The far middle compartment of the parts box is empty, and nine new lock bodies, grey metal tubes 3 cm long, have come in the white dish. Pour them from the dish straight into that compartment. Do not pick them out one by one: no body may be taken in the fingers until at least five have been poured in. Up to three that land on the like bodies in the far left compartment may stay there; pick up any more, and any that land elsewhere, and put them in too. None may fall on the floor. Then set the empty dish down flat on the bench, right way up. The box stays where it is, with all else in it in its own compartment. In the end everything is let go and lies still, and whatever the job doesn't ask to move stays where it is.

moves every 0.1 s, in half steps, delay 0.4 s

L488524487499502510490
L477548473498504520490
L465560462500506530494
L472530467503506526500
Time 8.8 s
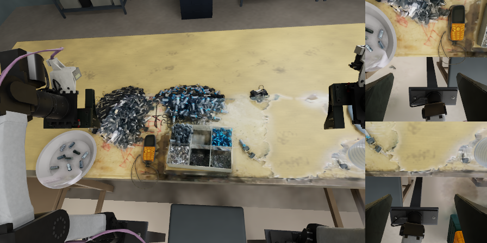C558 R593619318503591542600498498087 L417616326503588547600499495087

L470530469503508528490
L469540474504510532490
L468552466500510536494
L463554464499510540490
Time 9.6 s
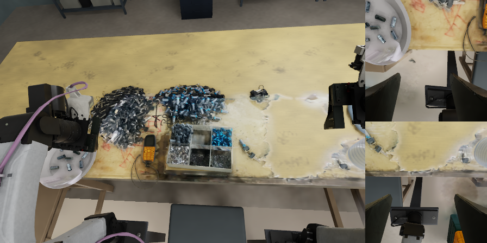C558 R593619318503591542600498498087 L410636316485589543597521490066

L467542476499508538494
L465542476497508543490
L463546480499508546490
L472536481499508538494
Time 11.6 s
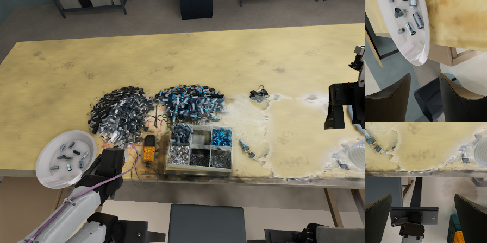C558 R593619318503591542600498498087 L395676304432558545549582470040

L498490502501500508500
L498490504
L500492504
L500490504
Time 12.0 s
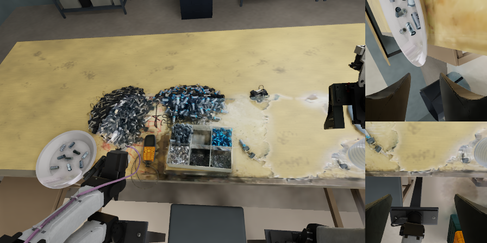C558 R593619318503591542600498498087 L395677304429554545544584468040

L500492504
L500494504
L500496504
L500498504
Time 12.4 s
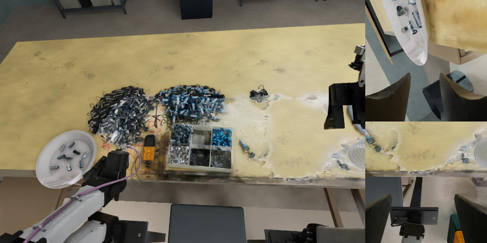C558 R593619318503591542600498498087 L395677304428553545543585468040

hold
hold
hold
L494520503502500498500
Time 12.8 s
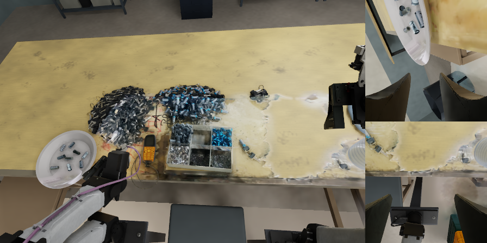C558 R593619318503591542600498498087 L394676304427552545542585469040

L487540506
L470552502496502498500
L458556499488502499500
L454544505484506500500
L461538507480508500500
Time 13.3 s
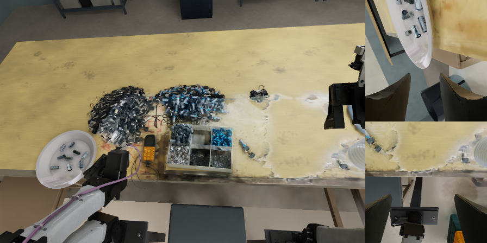C558 R593619318503591542600498498087 L395677307428549549543587476040

L469530508480510500500
L482524502482510498500
L486520502486510498500
L487516506492508497500
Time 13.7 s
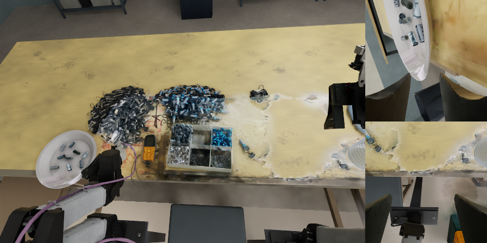C558 R593619318503591542600498498087 L387683310426548548543588479040

L485516506492506497500
L486518504492504497500
L487514508494504497500
L485510510496504497500
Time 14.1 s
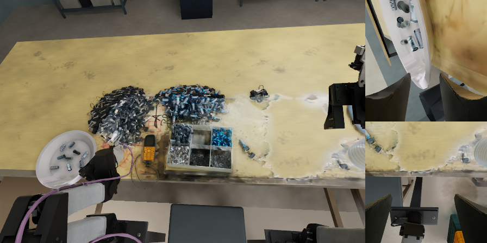C558 R593619318503591542600498498087 L384684311427549547542587475040

L485508512498504496500
L491504513498504496500
L495504513498504496500
L497500512
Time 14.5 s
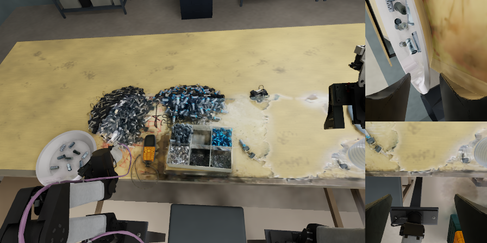C558 R593619318503591542600498498087 L382686311427551546542586472040

L497500510
L497500510
L497500510
L497500508
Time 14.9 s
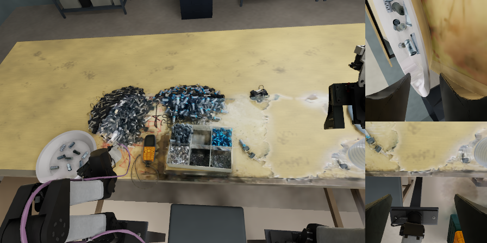C558 R593619318503591542600498498087 L381687311427551546542586471040

L498502504
hold
hold
hold
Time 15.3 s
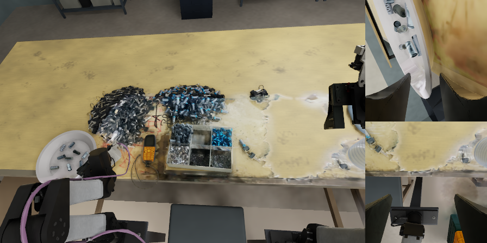C558 R593619318503591542600498498087 L381686313428552547543586471040

hold
hold
L500500500500500500460
L500498500500500500460
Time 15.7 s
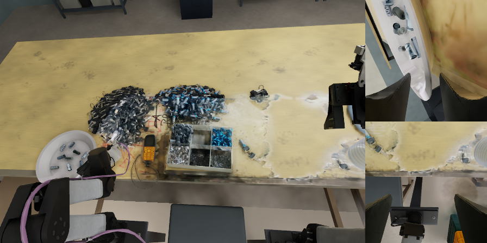C558 R593619318503591542600498498087 L381687313429552547543585471040

L500498500500500500482
L496492502504498502491
L496492502504498503491
L496492502504498503491
L496480500
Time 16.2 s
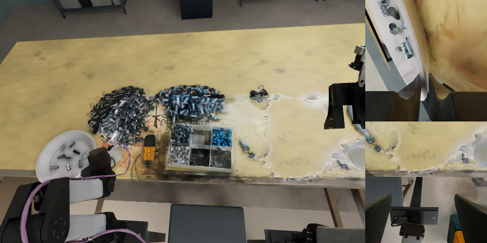C558 R593619318503591542600498498087 L381688312430554547544584469010

L498470498
L496446500
L495424509506498503491
L494432515513498505491
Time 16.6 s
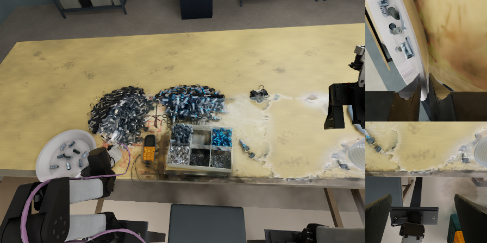C558 R593619318503591542600498498087 L381688313430554547544584469009

L494450519515498504491
L495474511508498503491
L497484504
L497484506504498503491
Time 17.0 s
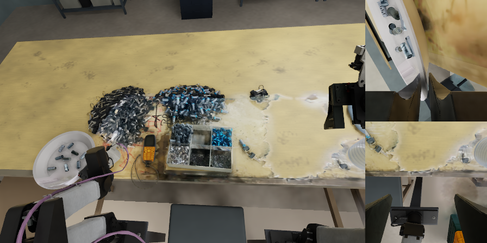C558 R593619318503591542600498498087 L381681311430555546545583467009

L495482507504498503491
L497484506504498503491
L497486504
L496492500
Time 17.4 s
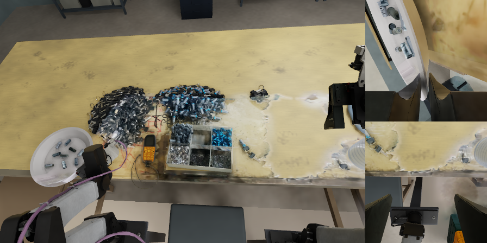C558 R593619318503591542600498498087 L381680312430555546544584468009

L498496500
hold
hold
hold
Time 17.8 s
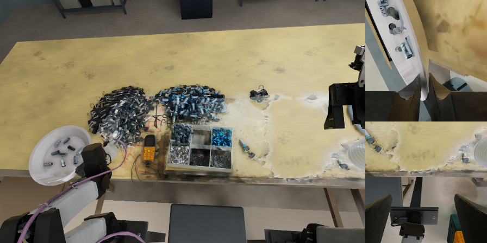C558 R593619318503591542600498498087 L381678313430553547544585470009

hold
hold
L523466507500516498491
L544430513502532496491
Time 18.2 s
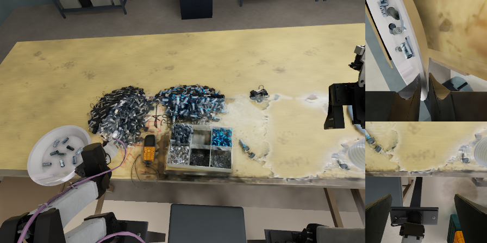C558 R593619318503591542600498498087 L381678313429553547543585471009

L574410531509544493491
L599408553513550490491
L604438548509544489491
L599464535505536487491
L590476526504528485491
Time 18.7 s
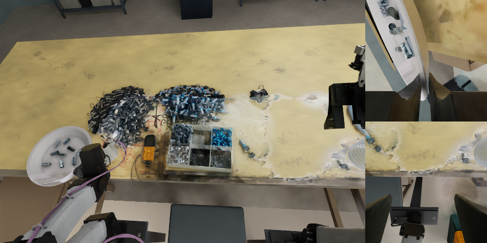C558 R593619318503591542600498498087 L384672311432555549542584465009

L558484515505516487491
L558482511507512489491
L569482508505514489491
L586480510505518487491
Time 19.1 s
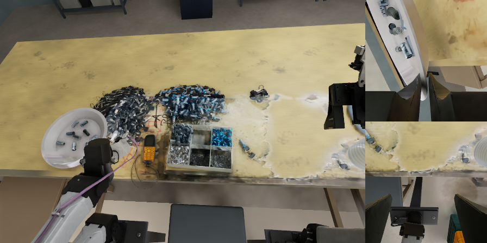C558 R593619318503591542600498498087 L399661318449555566534583457009

L557484509505510489491
L555488506503508490491
L564492500501510490491
L583490502501516488491
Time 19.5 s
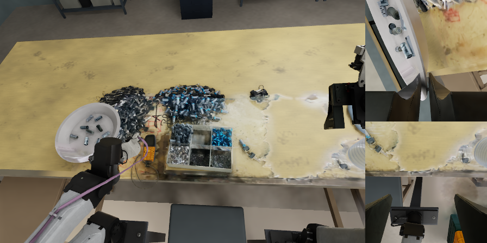C558 R593619318503591542600498498087 L412657320461557573531582453009

L559492501503508490491
L556492497501508490491
L564494494499510492491
L582492494499514490491
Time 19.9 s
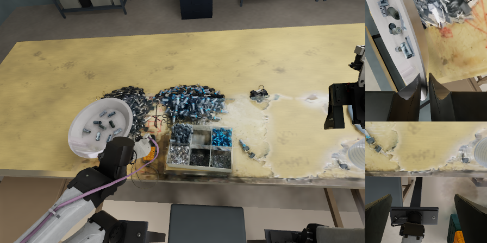C558 R593619318503591542600498498087 L421654321469557576530582451009

L558496497499508492491
L555496491499506492491
L563496488499510492491
L583494486499516490491
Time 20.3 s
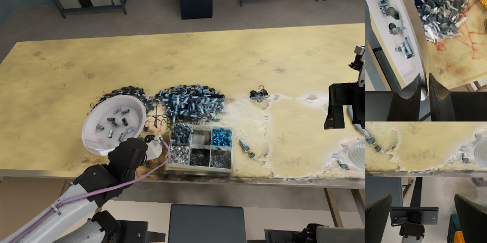C558 R593619318503591542600498498087 L435652321480559579529580448009

L555496491499508492491
L555498487497508492491
L562500483497510492491
L582498478495516491491
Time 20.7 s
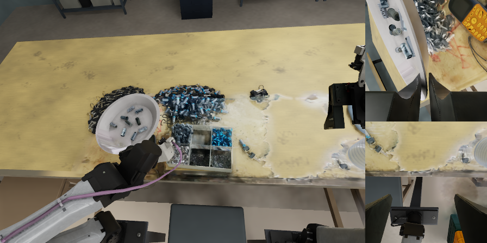C558 R593619318503591542600498498087 L446650320490559580528579445009

L584498476495518491491
L583498472495518491491
L577502471493518491491
L579504468491518491491
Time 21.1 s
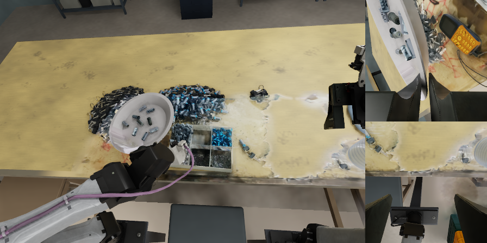C558 R593619318503591542600498498087 L455648318498560580527578443009

L581506466491520491491
L569508470491518493491
L570510465491518491491
L576508465491520489491
